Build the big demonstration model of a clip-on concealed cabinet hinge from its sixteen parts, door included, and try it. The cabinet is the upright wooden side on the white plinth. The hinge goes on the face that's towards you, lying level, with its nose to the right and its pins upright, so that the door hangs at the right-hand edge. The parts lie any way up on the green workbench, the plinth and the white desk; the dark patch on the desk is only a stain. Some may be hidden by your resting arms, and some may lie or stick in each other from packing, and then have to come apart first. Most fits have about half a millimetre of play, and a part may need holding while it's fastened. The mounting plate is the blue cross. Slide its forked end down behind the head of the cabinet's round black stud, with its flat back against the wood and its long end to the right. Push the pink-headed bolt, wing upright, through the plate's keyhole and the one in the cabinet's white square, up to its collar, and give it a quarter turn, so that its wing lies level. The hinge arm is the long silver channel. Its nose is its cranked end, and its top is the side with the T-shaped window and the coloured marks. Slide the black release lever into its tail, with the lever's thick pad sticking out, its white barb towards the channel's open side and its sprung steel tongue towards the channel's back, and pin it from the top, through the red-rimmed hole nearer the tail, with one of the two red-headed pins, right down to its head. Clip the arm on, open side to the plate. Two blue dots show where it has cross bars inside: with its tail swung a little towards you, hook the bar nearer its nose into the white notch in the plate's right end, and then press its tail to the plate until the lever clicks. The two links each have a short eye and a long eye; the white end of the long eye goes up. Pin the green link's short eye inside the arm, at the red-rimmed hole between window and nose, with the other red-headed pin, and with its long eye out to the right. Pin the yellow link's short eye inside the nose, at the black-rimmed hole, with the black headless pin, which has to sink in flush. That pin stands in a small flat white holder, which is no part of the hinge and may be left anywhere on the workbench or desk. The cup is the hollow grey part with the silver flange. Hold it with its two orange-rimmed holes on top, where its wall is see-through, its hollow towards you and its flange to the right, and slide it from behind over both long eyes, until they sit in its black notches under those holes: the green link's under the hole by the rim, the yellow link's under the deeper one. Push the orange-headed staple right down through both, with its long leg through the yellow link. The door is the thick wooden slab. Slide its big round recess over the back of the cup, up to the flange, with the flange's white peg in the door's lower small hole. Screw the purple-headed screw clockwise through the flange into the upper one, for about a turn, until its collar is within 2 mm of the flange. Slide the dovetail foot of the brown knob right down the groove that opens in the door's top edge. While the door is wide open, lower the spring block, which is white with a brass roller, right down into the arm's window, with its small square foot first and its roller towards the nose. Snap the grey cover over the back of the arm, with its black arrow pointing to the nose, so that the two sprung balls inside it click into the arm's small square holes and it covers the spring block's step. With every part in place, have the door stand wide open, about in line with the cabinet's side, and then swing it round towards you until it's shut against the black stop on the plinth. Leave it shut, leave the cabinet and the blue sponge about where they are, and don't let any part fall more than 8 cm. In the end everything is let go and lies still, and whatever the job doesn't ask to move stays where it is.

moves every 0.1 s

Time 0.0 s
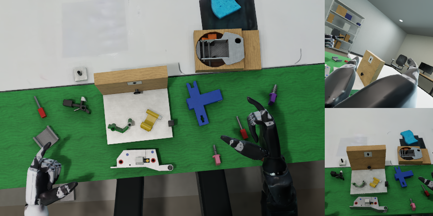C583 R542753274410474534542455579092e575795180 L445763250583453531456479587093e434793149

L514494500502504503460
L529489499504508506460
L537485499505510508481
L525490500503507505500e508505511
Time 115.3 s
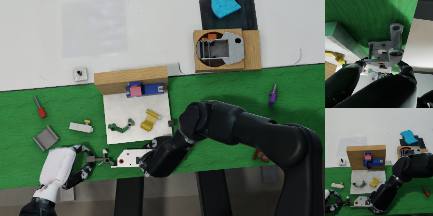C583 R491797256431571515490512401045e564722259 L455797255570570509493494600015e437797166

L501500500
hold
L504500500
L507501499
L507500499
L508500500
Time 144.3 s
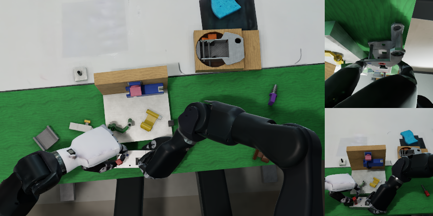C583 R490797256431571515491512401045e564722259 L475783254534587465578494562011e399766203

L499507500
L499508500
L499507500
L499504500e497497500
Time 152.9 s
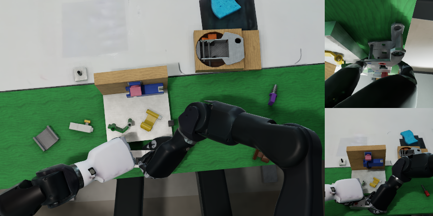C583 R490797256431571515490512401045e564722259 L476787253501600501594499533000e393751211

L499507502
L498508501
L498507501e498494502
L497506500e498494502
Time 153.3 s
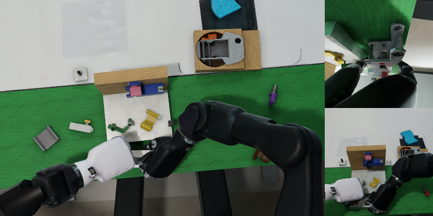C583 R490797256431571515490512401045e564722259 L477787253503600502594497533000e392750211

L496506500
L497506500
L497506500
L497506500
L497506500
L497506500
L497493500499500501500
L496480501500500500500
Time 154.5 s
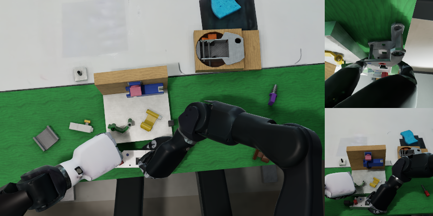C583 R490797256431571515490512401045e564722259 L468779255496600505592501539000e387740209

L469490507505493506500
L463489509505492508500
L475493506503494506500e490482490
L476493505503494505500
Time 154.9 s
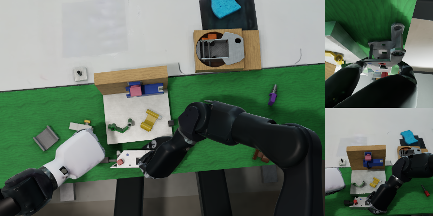C583 R490797256431571515490512401045e564722259 L457776258488599510588506548000e383734205

L470491506504494507500
L463489508506492508500
L475493506504495505500
L476493505503495505500
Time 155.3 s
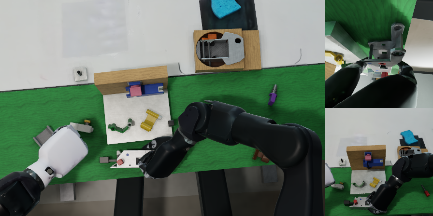C583 R490797256431571515490512401045e564722259 L447772261479597514583510555000e380728200

L470493506504493507500
L466492508505492508500
L475494505503494505500
L479496503501496504500
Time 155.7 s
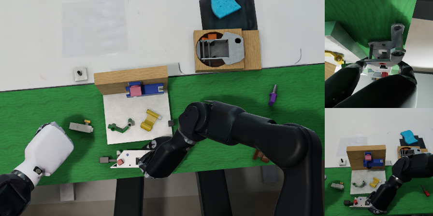C583 R490797256431571515490512401045e564722259 L437770263471594517578513561000e378724196

L480496504502496504500
L480496504502496504500
L484497503501496503500
L487498503501497503500
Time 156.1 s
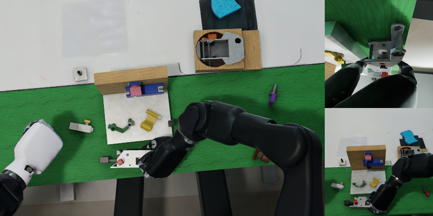C583 R490797256431571515490512401045e564722259 L431768264466592518575515565000e377722194

L490498502501498503500
L491498502501498502500
L491498502501498502500
L491498502501498502500
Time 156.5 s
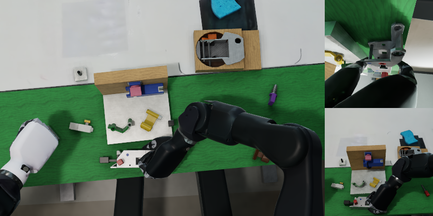C583 R490797256431571515490512401045e564722259 L428767265463591519573516566000e377721193

L491499502501498502500
L493500501
L496500500
L498501500
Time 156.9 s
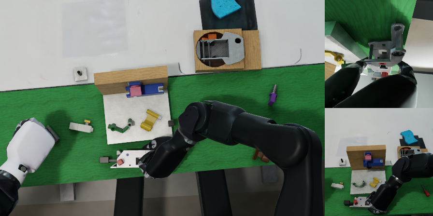C583 R490797256431571515490512401045e564721259 L427767266461590519572516567000e377720192

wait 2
R502491501
R504482502
R510475506500503501490
R514471510501507502490
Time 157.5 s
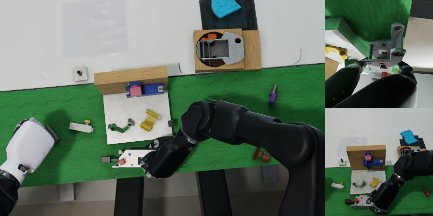C583 R493793256432571517488512401045e568718259 L426767266461590519572517568000e377720192

R524474515501511504490
R532476517501514505490
R531482516501514504490
R531482516501515504490
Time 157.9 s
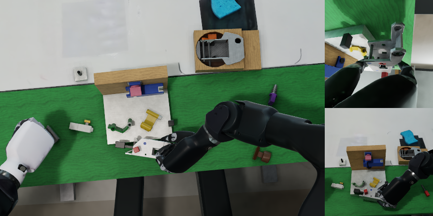C583 R502786261433569529472513405045e581712257 L426767266461590519572517568000e377720192

R532481516501516505490
R527483514500513505490
R529483514500514505490
R531482515501516505490
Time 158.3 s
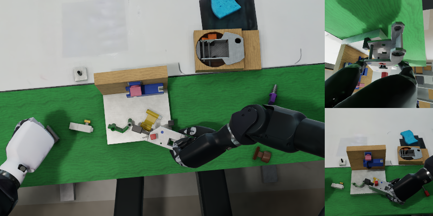C583 R512782266437566541455512412044e594709253 L426767266461590519572517568000e377720192

R525484512501513504490
R527484514500514504490
R529481515500516505490
R524484511501512505490
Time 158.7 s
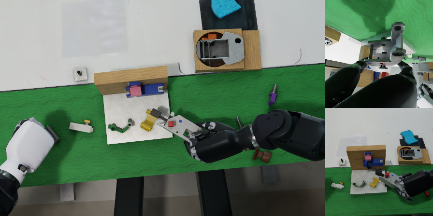C583 R522777271443563553439511422044e605707248 L426767266461590519572517568000e377720192

R526486512501513504490e529498481
R525485512501513504490
R526487510500513503490
R518492506500508502490
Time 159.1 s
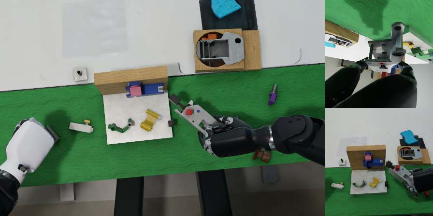C583 R531774275451561562427510432044e613706242 L426767266461590519572517568000e377720192

R513491505500506503490
R511490506501506503490
R511490506501506503490
R509491506501506503490
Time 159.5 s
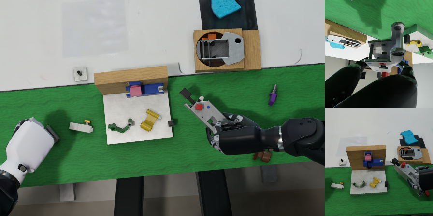C583 R535773276455561565422509438044e616705239 L426767266461590519572517568000e377720192

R507491505501505503490
R505492504501504503490
R505492504501504502490
R505492504501504502490
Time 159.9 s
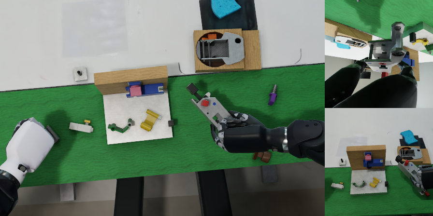C583 R538772278458560568419508442044e618704237 L426767266461590519572517568000e377720192

R504492503501503502490
R502492503
R499493502
R498494501
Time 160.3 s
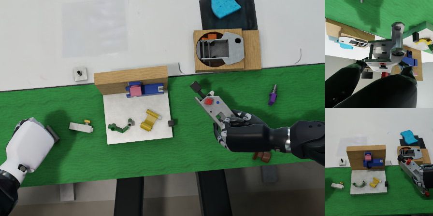C583 R540771278459560569418508444044e619704236 L426767266461590519572517568000e377720192

R497494501
R497494501
R497494501
R497494501
R497494501
R498495501
R499497501
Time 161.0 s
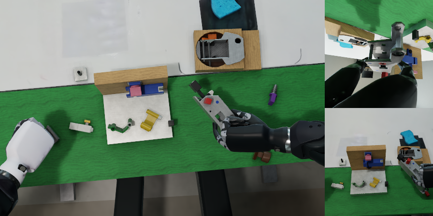C583 R539770278459559569417508444044e620704236 L426767266461590519572517568000e377720192

R500498501
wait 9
L508492503505506503540
L516485506509512505540
L525481505510517506540
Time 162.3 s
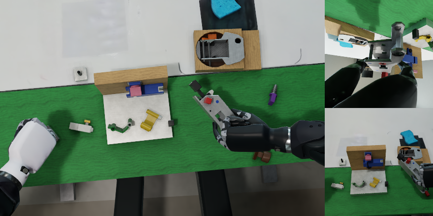C583 R539770278458559569417507444044e620704236 L428764267458586528576517563035e377720193

L528480506511518506528
L530481506511518506519
L531482505511518506508
L533484503510519506500
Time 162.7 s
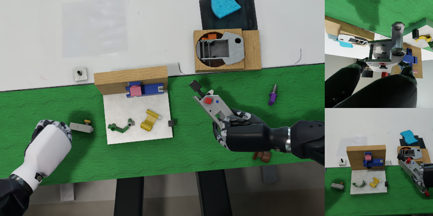C583 R539770278458559569417507444044e620704236 L438758269459576550587517546056e378721197

L534486502509519506500e505493517
L535487502509519507500e506490519
L534488501509519508500
L536489500509519507500
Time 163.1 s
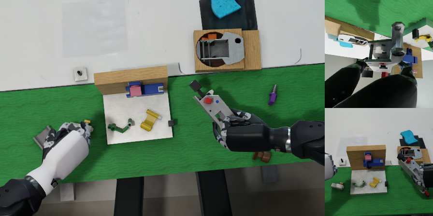C583 R539770278458559569417507444044e620704236 L449753271466565568594521527056e380719203

L537491500508519507500
L537494499508519508500e511491524
L537494498508519508500e512487525
L536495497507519509500
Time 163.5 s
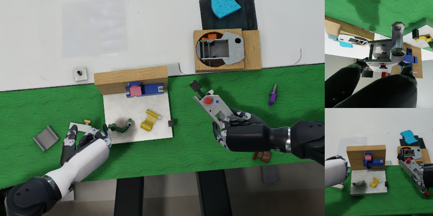C583 R539770278458559569417507444044e620704236 L462752271477554581595531507056e384717212

L536495499508519510500
L536498498508519510500
L535499497507519510500
L534500497507518511500
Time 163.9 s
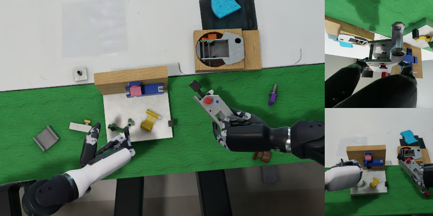C583 R539770278458559569417507444044e620704236 L474752270491542590589543489056e390713221

L532500499508517512500
L531501499508517512500
L530502499508517513500
L529503499508516513500e531471525
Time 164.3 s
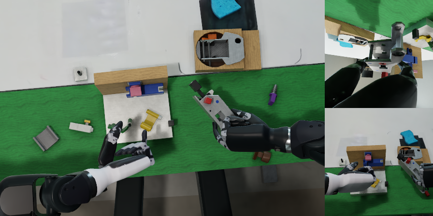C583 R539770278458559569417507444044e620704236 L485753270504532595578559477056e399705231

L528504500508516513500
L527504500509516513500
L526505500509515514500e536474521
L524507499509515514500e539472519
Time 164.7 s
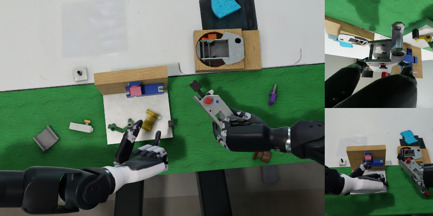C583 R539770278458559569417507444044e620704236 L494755271519522596561574471056e411697239

L525505500509515514500
L523506501509514514500
L522506501510514514500
L520507501510514514500
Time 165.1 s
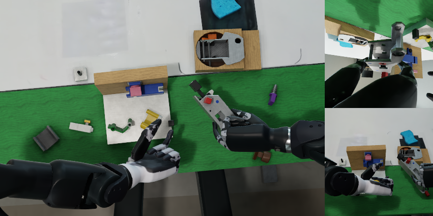C583 R539770278458559569417507444044e620704236 L502757272533513593542587473056e425689245

L520507501510514514500
L519507502510514514500e545477507
L519507502510514515500e547477504
L518506502511514515500
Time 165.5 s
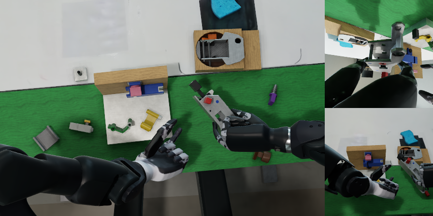C583 R539770278458559569417507444044e620704236 L510760273548508587521596480056e440682247

L519506502511514514500
L517508502511513514500e548483498
L517507503511513513500e552482495
L512503501507509509500
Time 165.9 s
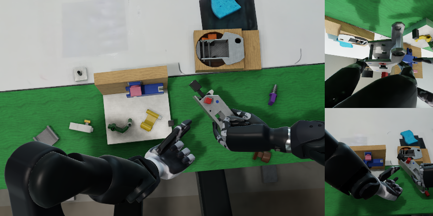C583 R539770278458559569417507444044e620704236 L516763273561505579503600491056e456677247

L510502502507508508500
L510503502507508508500
L510504502507508508500e540489490
L506503500504505505500e537487489
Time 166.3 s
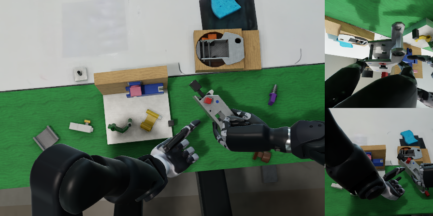C583 R539770278458559569417507444044e620704236 L520764274568504573495600499057e466675245

L505501501504505506500
L505501502505505506500
L506501502505505506500
L506503500505506506500e527496491
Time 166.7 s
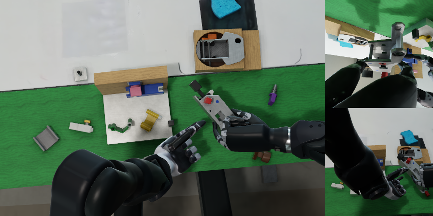C583 R539770278458559569417507444044e620704236 L522765274573504569489599505057e474673243

L506502501505506505500e527496490
L504501501503504504500
hold
hold
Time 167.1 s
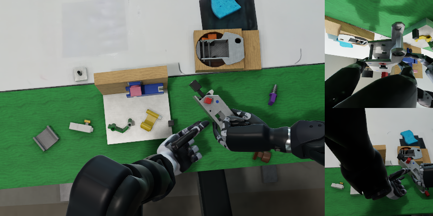C583 R539770278458559569417507444044e620704236 L524765274575505566486599509057e480672241

hold
hold
L503502505501500500500
L508504510501501500500
L507503508
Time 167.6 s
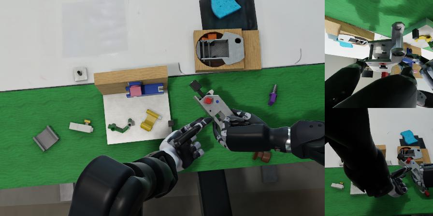C583 R539770278458559569417507444044e620704236 L526765277576504565486598511057e481673241

L505506506
L505507505
L506507505
L504505503
